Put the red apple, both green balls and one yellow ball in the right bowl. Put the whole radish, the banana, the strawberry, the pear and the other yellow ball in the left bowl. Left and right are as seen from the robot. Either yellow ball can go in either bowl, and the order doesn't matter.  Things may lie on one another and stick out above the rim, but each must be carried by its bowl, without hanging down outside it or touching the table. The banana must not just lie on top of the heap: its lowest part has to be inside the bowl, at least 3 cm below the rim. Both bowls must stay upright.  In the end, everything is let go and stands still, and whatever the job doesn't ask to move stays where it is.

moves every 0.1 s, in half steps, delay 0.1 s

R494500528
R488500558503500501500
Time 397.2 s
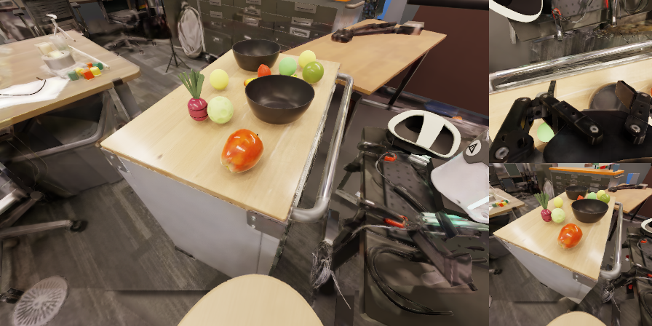C549 R567531375508598481440490420087e651439312

R479500607508498503491
R471500648510496505491
R467502677515496505493
R462504692516496502500
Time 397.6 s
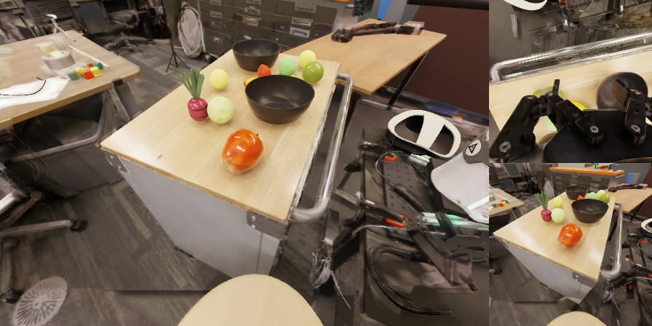C549 R564530386505599484440490420077e646438316

R462518697516494502500
R459530696518494502500
R461560684518494502500
R463584671516494502500
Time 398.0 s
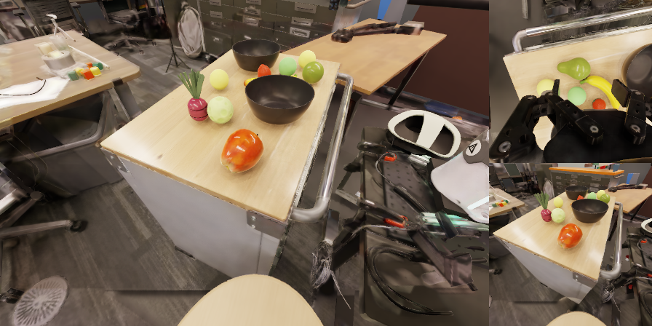C549 R560533412502600492441495419078e632438327

R469608636511494502500
R472622607510496503500
R479618572505496502500
R484608547
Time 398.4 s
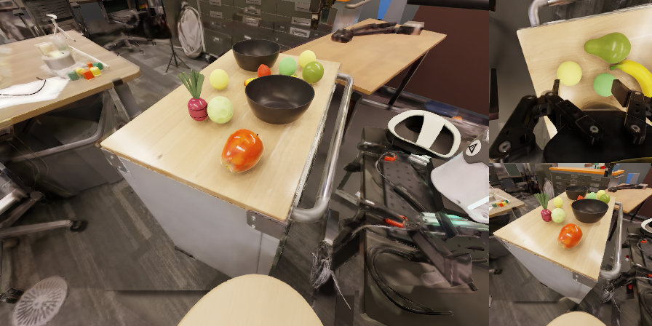C549 R556549430501600499442500418078e619441338

R486566531
R491530523
R492504518502498506500
R493490515502498506500
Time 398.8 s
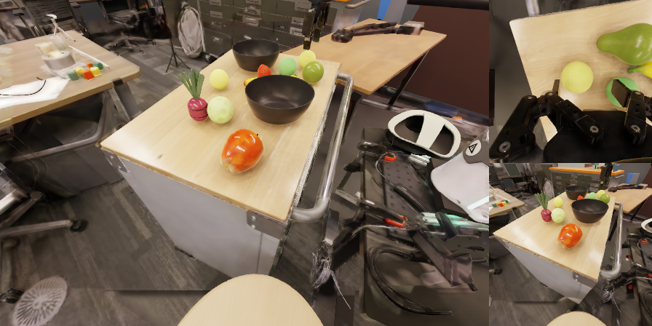C549 R555561433503600499443500418078e612444343

R492488514502500506500
R494490511
R495494508
R498496505
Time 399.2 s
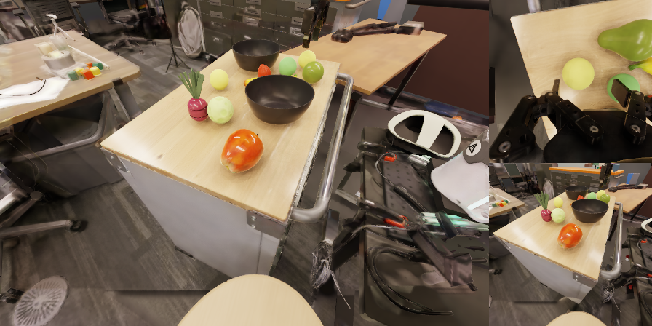C549 R555560434501600499443500418078e612444343

hold
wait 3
R503518501
R504538505
R506562504
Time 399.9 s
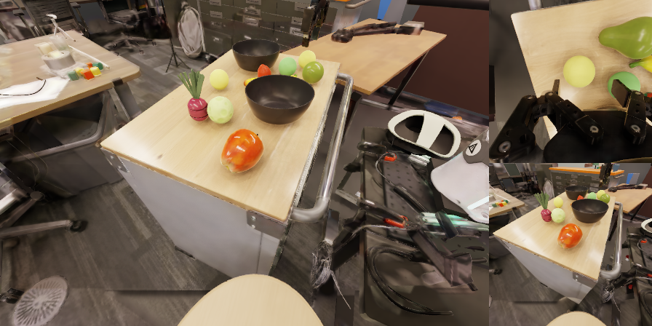C549 R554560435500600500443500418078e611444344

R507582502
R506582500
R504574499
R501548497500498500460
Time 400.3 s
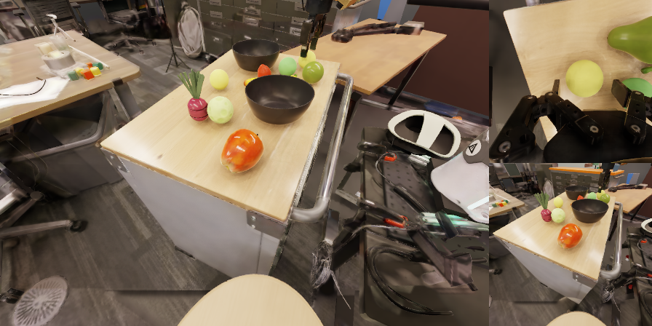C549 R555568436500600500443500418078e608446346

R501528497500498500460
R500512496500498500460
R500506494500500500460
R500506494500500500460
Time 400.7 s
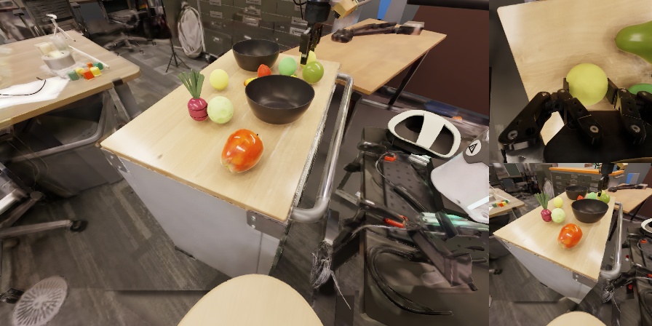C549 R555574436500600500443500418051e606447348

R500506494500500500460
R500506494500500500460
R500504494500500500460
R500474496
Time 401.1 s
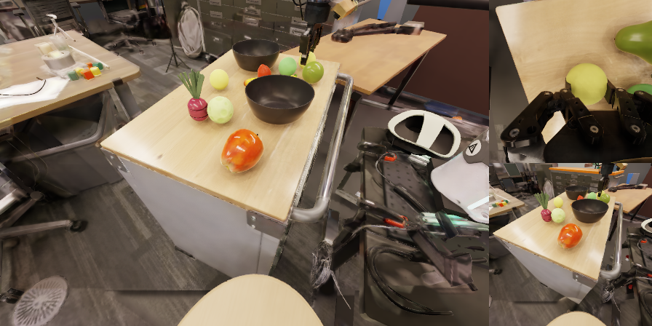C549 R555574436500600500444500417048e606447348

R500446496
R493398498
R489356498
R440366506
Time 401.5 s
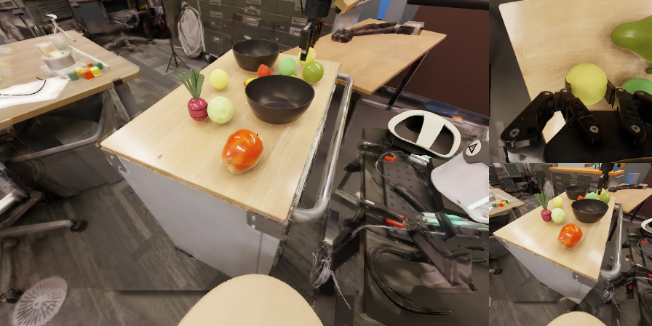C549 R554571436499600501444500417048e607446347

R396394514
R356442521497502493490
R334482529498504490490
R323506540498504490490
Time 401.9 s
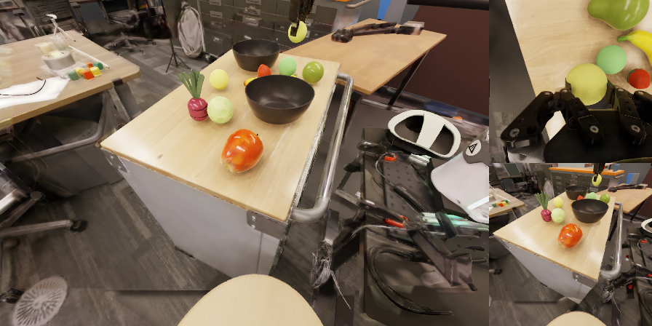C549 R539552437496600501445499416048e607446345

R317516547496504491490
R328530549496504491490
R340538546496506491490
R388562537497506493490
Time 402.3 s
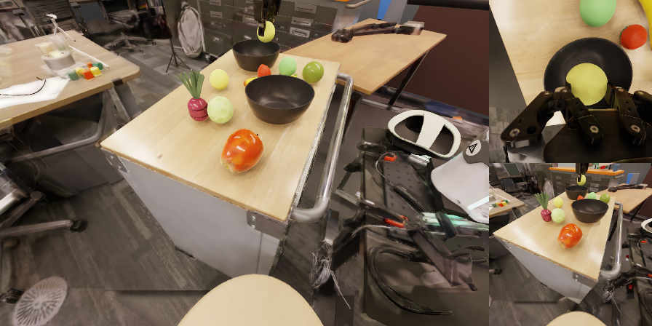C549 R514554441497600501445499416048e593457353

R427580528497504493490
R464562518497504493490
R481532512498504494490
R486502509
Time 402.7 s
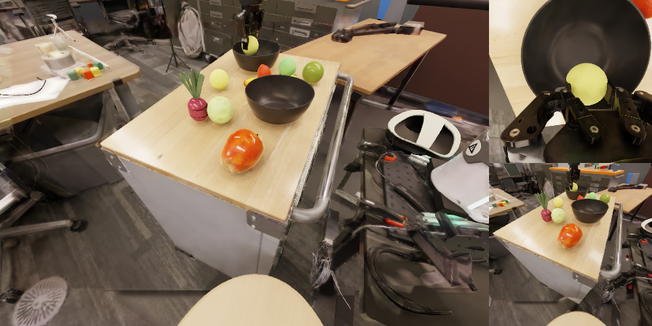C549 R504565444499600500445499416048e583468359

R490488506
R493486505
R496490501
R499494498
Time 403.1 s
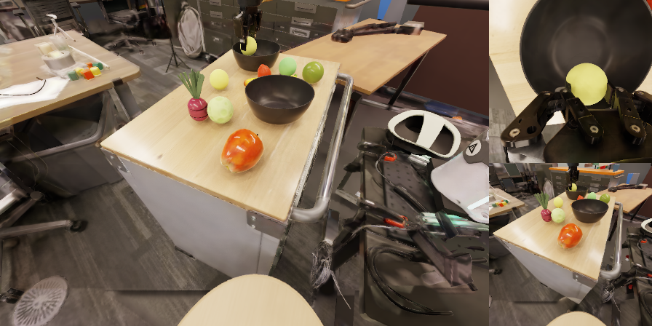C549 R503565446499600500445499417048e582470360

hold
hold
hold
hold
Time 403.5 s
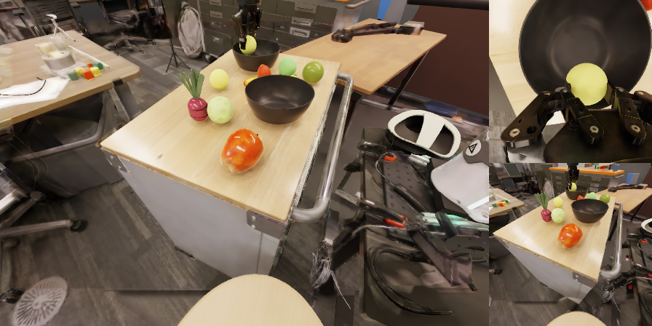C549 R502564445500600499444499417048e582470360

hold
hold
hold
hold
R499516498
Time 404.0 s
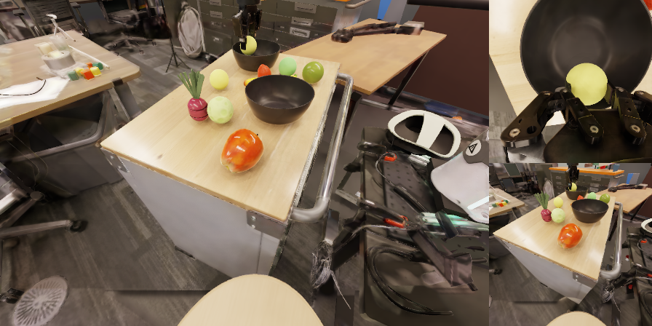C549 R502565446500600499443500418048e582471360

R498534501
R499544503
R497548503
R496534506503500503519
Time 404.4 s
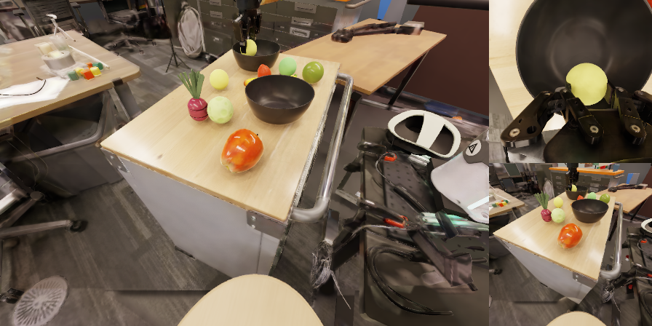C549 R503568445501600498443499418048e581472360

R493520509503500503519
R492508507504500505519
R492502507504500505512
R492502507504500505500
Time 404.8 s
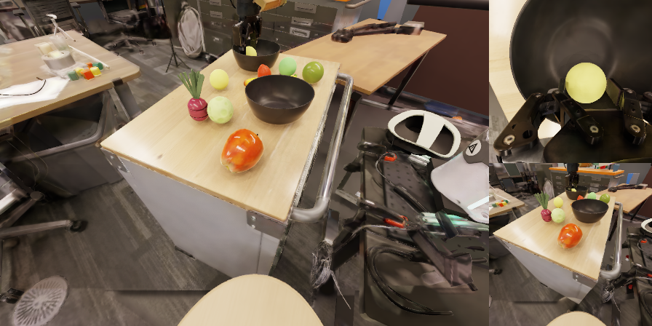C549 R503571445502600498443500418066e580473361

R494502507
R500474500
R510448492
R545424466501500502512
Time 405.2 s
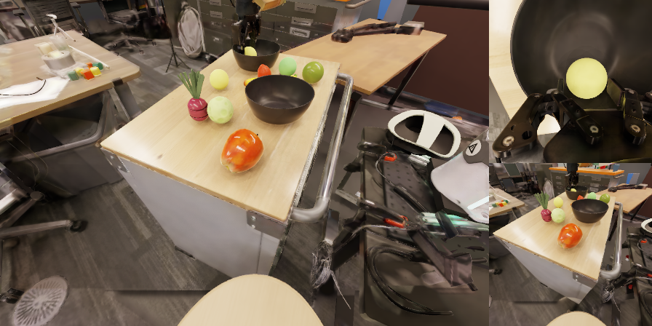C549 R502570446500600500443500418067e581472360

R578408440500500500512
R621424409497500499510
R649446385
R659474377
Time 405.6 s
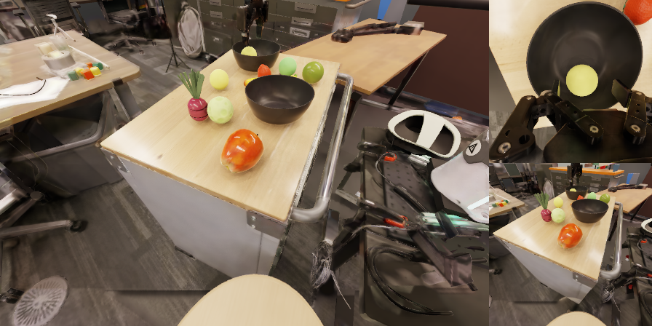C549 R509560442499600500442499419079e587463355

R660494375
R639514387501494497500
R618526401502494499500
R582520428504494499500
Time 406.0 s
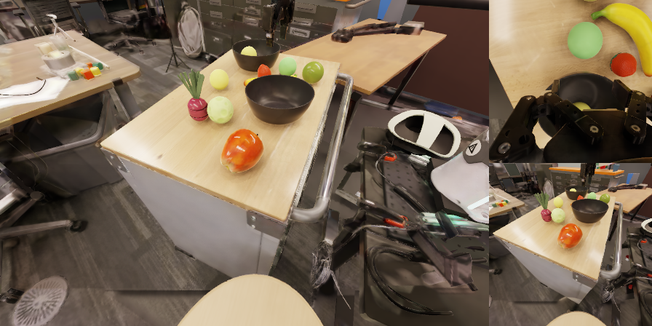C549 R525558430499600498441498419079e599450346

R552512452504494499500
R530500471504494499500
R520496484504494499500
R515494490506494498500
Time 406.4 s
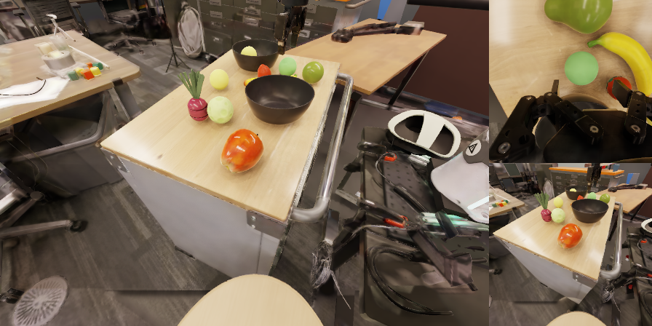C549 R534562422499600498441498419079e606445342

R514494492506494498500
R512494491504494499500
R508496493
R505498496
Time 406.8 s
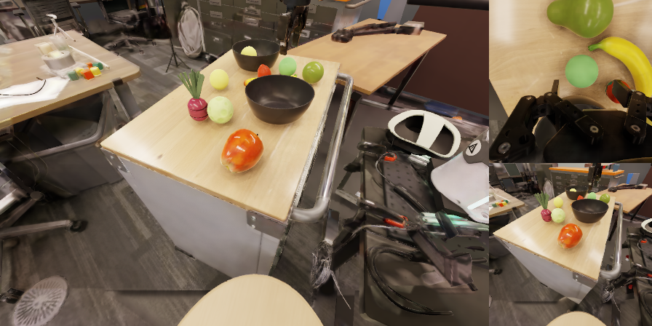C549 R535561421500600500443500418079e607444341

hold
hold
hold
hold
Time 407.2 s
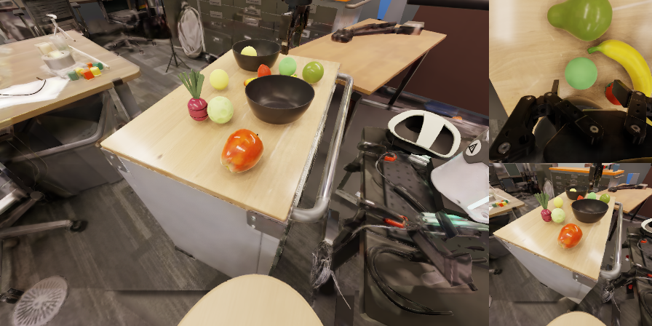C549 R536561421500600500444500417079e608444340

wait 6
R499534503
R499568503
R498588501
R497594499
R495566498496500501460
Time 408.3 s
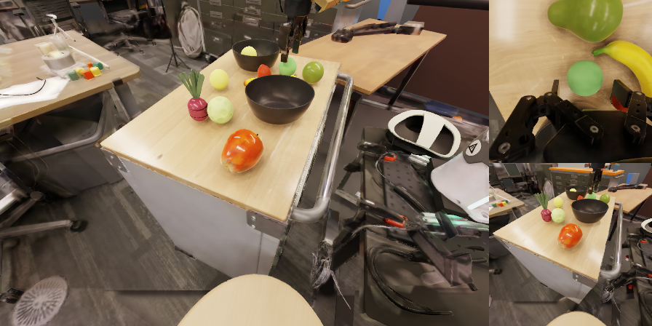C549 R536566421500600501444501417079e606445342

R492536495496502501460
R492512495497502503460
R490500495496502506460
R489498494496502506460
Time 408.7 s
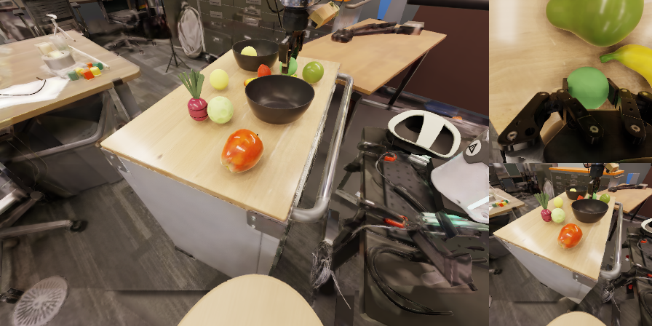C549 R537575422502600501444502417053e602448344

R489498494495502504460
R492498495497500503460
R495498498499500503460
R497474499
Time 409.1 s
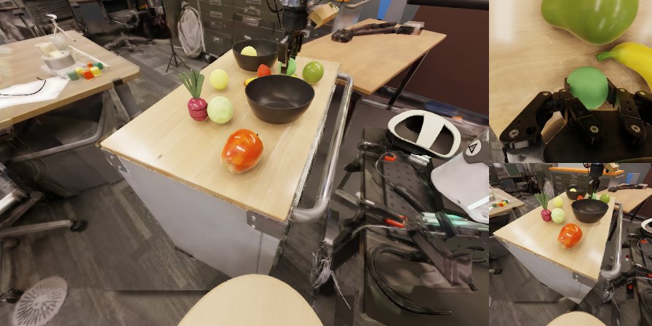C549 R536575421500600500443501418051e602447344

R501450502
R503408501
R507374495
R491360510
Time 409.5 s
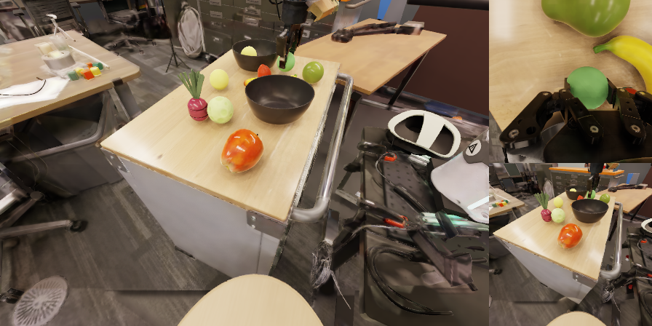C549 R534569422498600501443500418051e604446343

R475360529
R444408560499502492490
R419456585500502489490
R420528582500502489490
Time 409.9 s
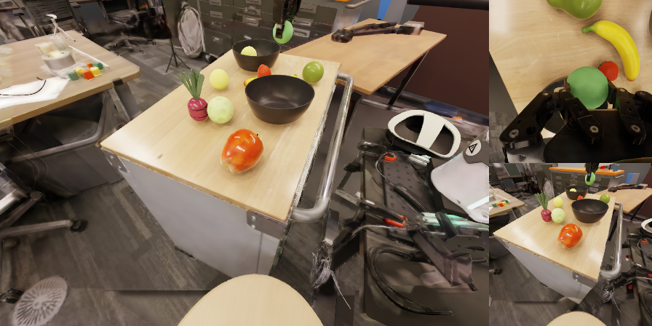C549 R528548425495600500445498417051e607445341

R425584574498504488490
R452614548496504489490
R474614532496504491490
R487576522
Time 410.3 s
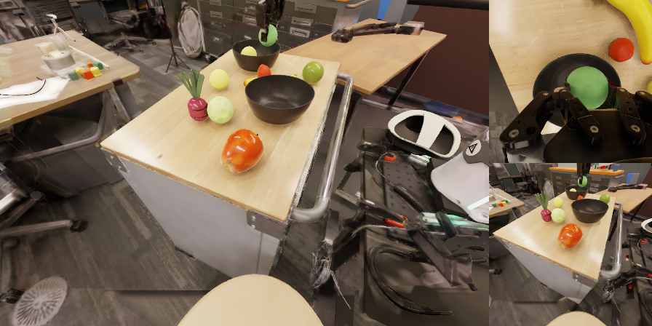C549 R519557433499600500444499417051e596452348

R491536516
R494508511
R495494508
R497496508
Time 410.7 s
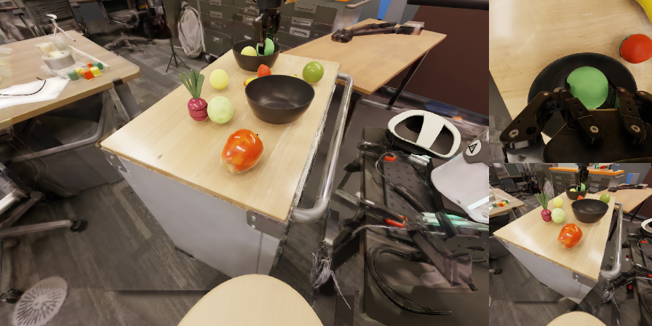C549 R518564435500600499444499417051e592456351

R500498504
hold
hold
hold
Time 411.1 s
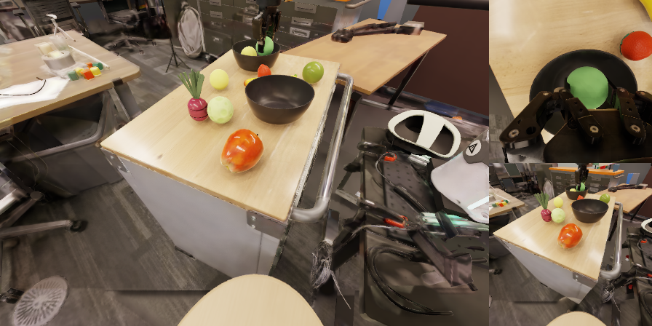C549 R517564436500600500444500417051e592456351

hold
hold
hold
hold
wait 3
